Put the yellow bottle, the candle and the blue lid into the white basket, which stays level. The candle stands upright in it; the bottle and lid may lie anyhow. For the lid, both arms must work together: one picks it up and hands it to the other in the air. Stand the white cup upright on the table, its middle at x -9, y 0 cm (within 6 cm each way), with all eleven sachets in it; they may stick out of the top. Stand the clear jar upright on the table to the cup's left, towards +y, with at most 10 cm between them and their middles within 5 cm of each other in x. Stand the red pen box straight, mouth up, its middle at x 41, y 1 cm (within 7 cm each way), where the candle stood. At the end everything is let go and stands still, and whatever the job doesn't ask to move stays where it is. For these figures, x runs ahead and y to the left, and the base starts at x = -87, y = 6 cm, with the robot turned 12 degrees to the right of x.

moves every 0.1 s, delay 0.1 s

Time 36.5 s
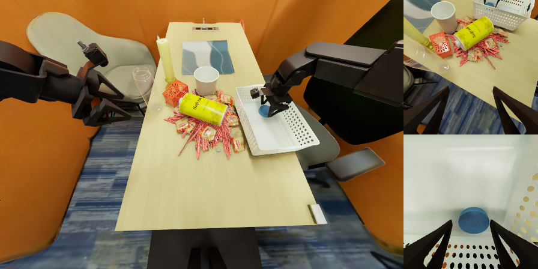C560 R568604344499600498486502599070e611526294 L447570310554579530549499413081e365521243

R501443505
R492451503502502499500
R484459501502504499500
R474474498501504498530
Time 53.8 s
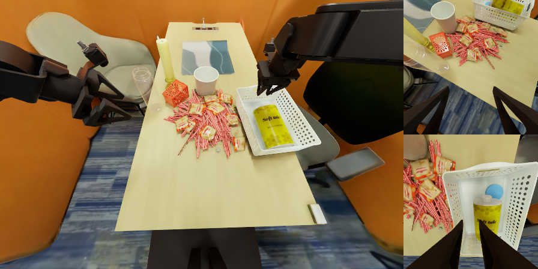C560 R547581339498599510600501503029e607510297 L447570310554579530549499413081e365521243

R485500520502503501500
R483501526503504502500
R477502532503505502500e477514517
R484501520502503502500e484512511
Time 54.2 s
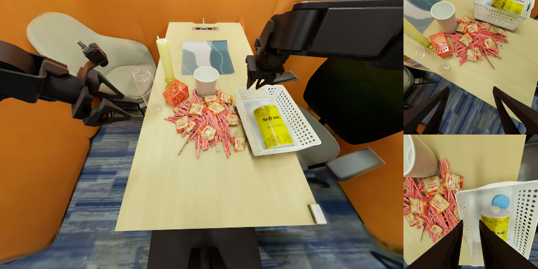C560 R542582347498599514600502500029e601513301 L447570310554579530549499413081e365521243

R485502519502504502500
R484501525503505502500
R477501532503505502500
R482501520502503501500
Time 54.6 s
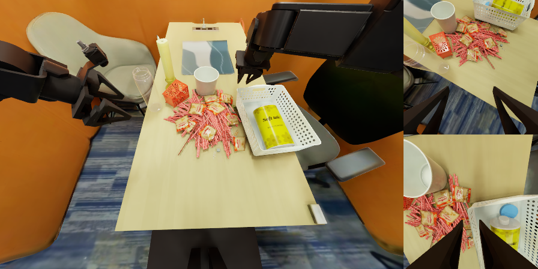C560 R534583356497598518600504495029e593517306 L447570310554579530549499413081e365521243

R487501521503504501500
R484501526503504502500
R481502530503505502500
R484501521502503501500
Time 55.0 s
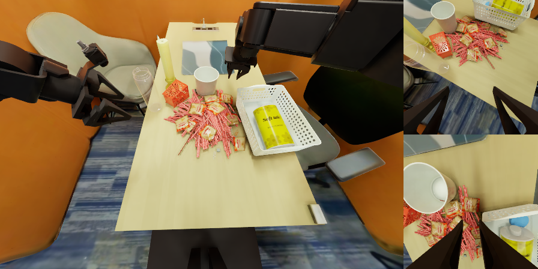C560 R526584366496597522599506491029e583519310 L447570310554579530549499413081e365521243

R489500517502503501500
R493500517502504501500
R492500516502503501500
R490500513
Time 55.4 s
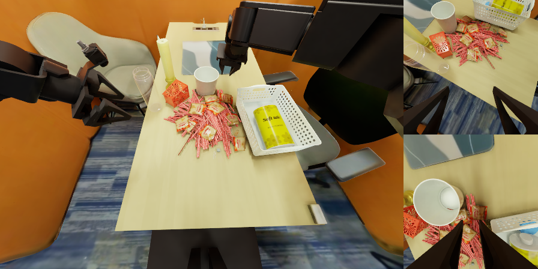C560 R521585372496597525599507488029e576521313 L447570310554579530549499413081e365521243

R493499510501502501500e491507502
R497499509501503501500e493507502
R495501506
R495500506
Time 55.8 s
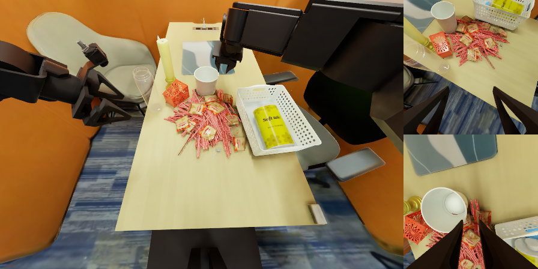C560 R519586375497596527599507486029e572523314 L447570310554579530549499413081e365521243

R494498506501501501500
R495498506
R497499504
R499499502
